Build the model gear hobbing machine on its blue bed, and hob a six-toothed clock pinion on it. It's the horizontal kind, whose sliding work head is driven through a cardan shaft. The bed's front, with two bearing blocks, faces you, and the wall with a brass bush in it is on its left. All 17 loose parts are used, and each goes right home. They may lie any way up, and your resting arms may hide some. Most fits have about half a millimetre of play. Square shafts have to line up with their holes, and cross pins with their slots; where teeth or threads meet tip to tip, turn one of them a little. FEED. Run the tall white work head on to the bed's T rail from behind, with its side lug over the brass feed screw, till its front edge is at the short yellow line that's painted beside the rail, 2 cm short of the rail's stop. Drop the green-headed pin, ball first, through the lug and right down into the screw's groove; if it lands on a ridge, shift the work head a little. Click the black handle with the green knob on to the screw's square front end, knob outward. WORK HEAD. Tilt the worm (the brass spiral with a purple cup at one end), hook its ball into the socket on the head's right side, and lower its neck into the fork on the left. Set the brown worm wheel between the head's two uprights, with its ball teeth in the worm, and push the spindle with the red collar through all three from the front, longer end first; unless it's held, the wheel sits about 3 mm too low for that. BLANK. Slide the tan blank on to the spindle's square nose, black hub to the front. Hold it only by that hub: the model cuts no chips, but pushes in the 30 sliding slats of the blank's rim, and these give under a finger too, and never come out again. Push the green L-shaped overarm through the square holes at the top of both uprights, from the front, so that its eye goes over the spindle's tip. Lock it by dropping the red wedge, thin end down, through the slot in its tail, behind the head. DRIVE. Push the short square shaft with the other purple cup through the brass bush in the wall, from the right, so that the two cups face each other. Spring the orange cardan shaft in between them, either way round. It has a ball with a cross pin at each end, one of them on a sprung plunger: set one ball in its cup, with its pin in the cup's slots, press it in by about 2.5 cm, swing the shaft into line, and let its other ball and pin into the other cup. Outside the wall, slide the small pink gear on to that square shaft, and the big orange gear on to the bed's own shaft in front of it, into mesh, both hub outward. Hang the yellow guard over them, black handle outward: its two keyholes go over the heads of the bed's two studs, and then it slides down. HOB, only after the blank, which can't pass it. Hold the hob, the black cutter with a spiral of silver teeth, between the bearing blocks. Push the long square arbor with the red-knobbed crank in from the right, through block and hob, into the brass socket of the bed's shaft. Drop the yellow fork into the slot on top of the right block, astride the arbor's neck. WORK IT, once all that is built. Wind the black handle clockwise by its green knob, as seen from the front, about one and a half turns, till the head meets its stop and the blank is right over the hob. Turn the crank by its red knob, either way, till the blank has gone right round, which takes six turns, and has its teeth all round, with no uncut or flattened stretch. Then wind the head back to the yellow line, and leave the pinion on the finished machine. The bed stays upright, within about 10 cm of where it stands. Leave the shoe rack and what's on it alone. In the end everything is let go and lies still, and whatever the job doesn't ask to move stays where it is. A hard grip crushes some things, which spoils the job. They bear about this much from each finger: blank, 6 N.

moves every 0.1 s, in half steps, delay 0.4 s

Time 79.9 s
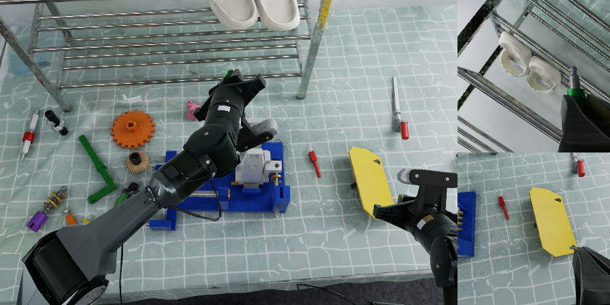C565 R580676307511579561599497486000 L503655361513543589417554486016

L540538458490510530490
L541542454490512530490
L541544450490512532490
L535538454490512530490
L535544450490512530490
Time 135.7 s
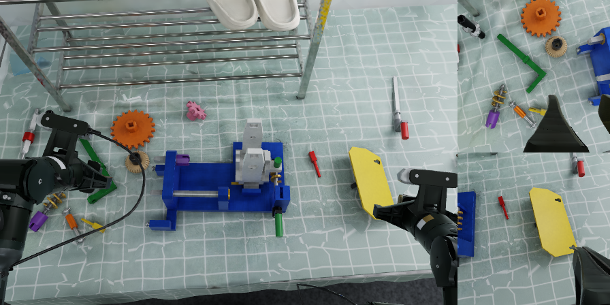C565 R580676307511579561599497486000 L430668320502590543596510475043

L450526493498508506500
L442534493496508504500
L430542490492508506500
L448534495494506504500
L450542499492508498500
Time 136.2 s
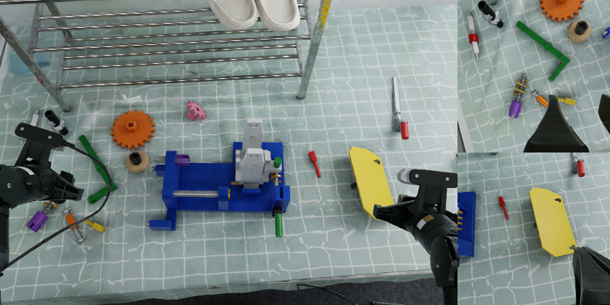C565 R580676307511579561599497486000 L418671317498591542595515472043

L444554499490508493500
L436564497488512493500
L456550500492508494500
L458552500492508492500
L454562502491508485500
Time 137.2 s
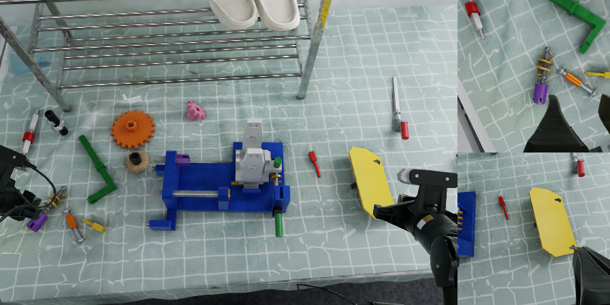C565 R580676307511579561599497486000 L396686312504595531591509460043

L476550495501504486500
L478544493503502486500
L480544493503502486500
L484540493503502486500
L486536495503500488500
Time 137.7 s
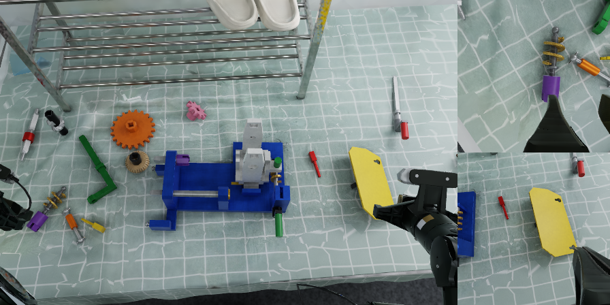C565 R580676307511579561599497486000 L387699310518595524589495454043

L490532495501500490500
L492530496501500490500
L492528496501500490500
L492526496501498490500
L492524496502498492500
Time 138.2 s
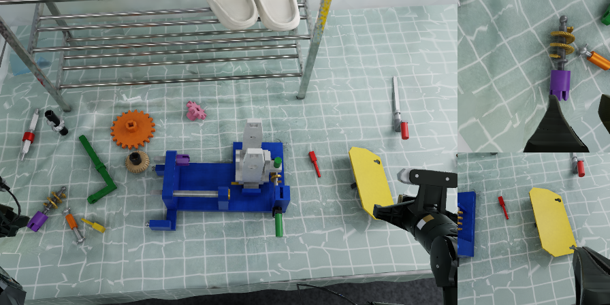C565 R580676307511579561599497486000 L383705309524594525587490452043

L496520498502498494500
L498514500
L500514500
L500514500
L500514500
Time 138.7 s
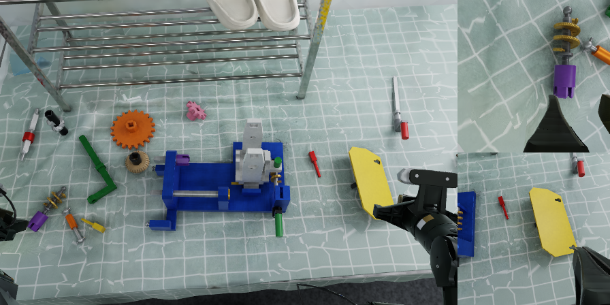C565 R580676307511579561599497486000 L382708308528593525587487451043

L500514500
L500510500
L500506500
hold
hold
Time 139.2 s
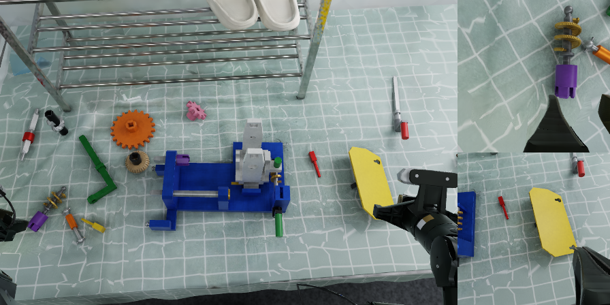C565 R580676307511579561599497486000 L382709308528592526586487452043

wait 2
L504518502500502492500
L508534502501504486500
L514542507501506488500
L516538509500504492500
L515532511502504494500
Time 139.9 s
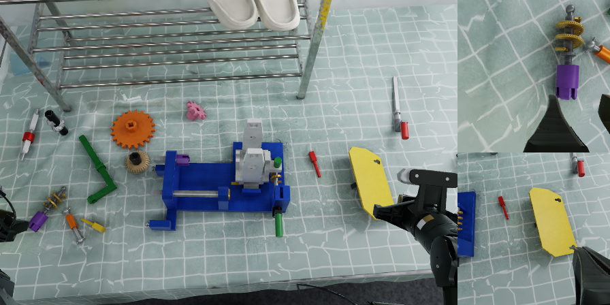C565 R580676307511579561599497486000 L382711308530592526587486452043

L512520509
L512516509
L510514509
L510516507
L510516507
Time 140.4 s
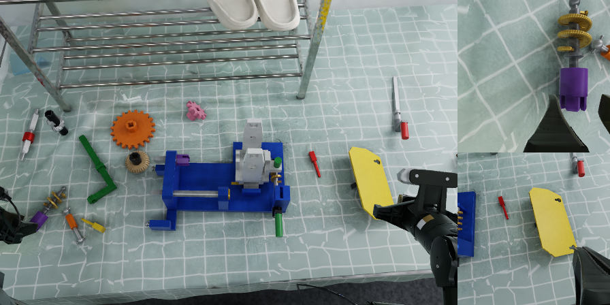C565 R580676307511579561599497486000 L383718309537589526585480451043

L512516507
L512514507
L508508504
L506502502
L504500500
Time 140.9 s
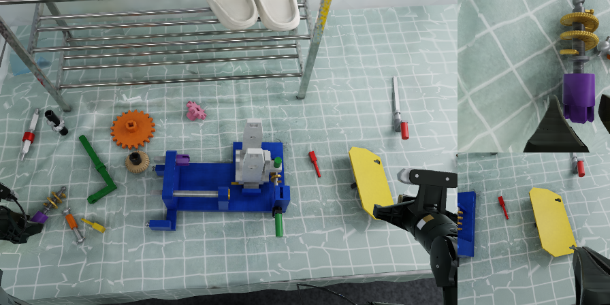C565 R580676307511579561599497486000 L385721310537589526584479451043

L504500500
L504500502
L504500502
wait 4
L500498500498500500460
L500498500498500500460
L500498500500498500472
L500498498500500500472
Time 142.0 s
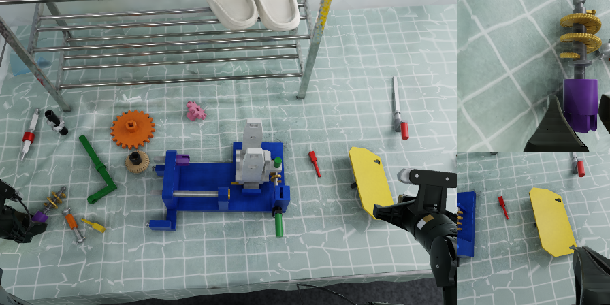C565 R580676307511579561599497486000 L386723310537589526584480450043

L500500498498500500472
hold
L510462505496506502490
L521426511494512506490
L541420522493522512490
L556430533493528516490
L548454531495524514490
